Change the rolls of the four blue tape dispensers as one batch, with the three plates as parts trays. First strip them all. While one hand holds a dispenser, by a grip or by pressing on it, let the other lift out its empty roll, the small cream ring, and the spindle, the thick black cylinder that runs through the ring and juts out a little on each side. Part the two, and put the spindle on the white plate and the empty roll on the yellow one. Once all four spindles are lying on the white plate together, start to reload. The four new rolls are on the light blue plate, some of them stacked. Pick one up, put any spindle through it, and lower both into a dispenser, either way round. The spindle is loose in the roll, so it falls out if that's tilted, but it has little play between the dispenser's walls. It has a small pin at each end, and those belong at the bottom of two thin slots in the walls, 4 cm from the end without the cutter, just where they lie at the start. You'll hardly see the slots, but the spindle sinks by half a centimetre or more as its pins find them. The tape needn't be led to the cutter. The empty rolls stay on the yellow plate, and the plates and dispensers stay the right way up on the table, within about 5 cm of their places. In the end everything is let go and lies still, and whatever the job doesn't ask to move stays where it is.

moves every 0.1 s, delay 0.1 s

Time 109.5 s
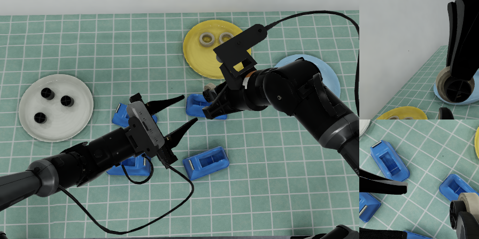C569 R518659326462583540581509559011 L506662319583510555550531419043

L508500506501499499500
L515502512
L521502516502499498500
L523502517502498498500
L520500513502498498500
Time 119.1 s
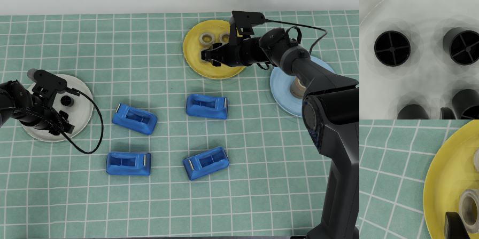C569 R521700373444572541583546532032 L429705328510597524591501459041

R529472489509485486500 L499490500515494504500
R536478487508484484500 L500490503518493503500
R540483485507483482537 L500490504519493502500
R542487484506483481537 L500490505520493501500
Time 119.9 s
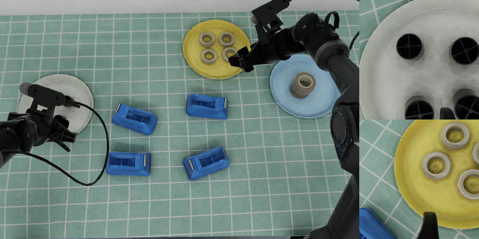C569 R542691365456583533577517561067 L429702328501584555595516474041

R544492485502484480500 L502488505520494495500
R545492486501484479500 L503488507520494493506
R544492487500485479500 L504489509519494491506
R544493488498485479500 L504491510518494489500
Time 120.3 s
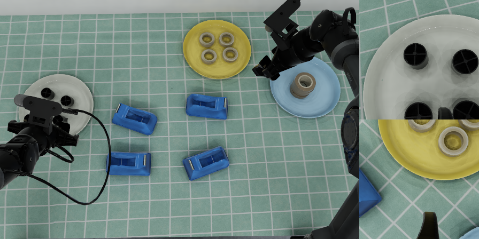C569 R557690359469592525567502574067 L430700329501571570598514484046

R544493489498486480500 L503494511517494488500
R531493494499490486500 L502496508511496491500
R527494495499491487500 L501497507509496492500
R525495496498492488500 L500498507508496492500
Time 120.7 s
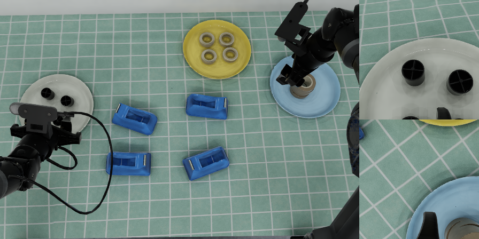C569 R568690355482597518556496583067 L432699331505560580599505490047

R525495496498492488500 L499500506507496492500
R521495498499494490500 L498499505506497493500
R518498498498495492500 L499499507504499496500
R515500499498495493500 L499500508502499498500
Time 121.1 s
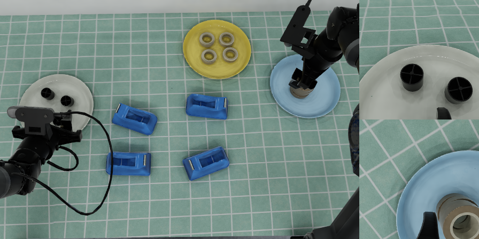C569 R574690353490599513549494587067 L432700332506555583600498494047

R513501500498495493500 L499500508
R512501501498496494500 L499499509
R512501501498496494500 L499497511503500500500
R511501501498497494500 L499497511
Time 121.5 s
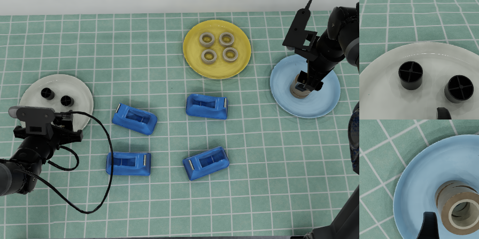C569 R577691352495599509544494590067 L432701333507556583600498493047

R511501501498497494500 L500496512
R509500501499497495500 L500496510
R506499502500498497500 L499496509
R504498503 L499495507
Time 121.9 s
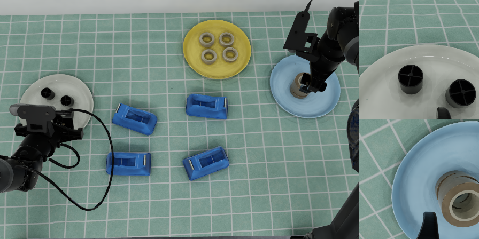C569 R579692351498600506541495591067 L432702334507556583600498493047

R503497503 L499495507
R503497504 L499495507
R503497504 L499495507
R503498503 L499496505
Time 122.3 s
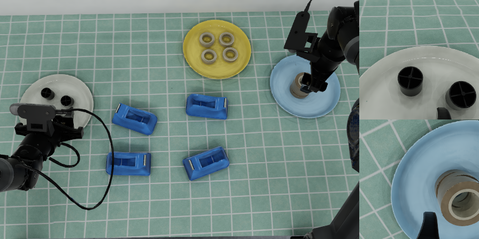C569 R580692352499600506541495591067 L432701335507555583600498493047

R502499502 L499497503
L499499501
hold
hold
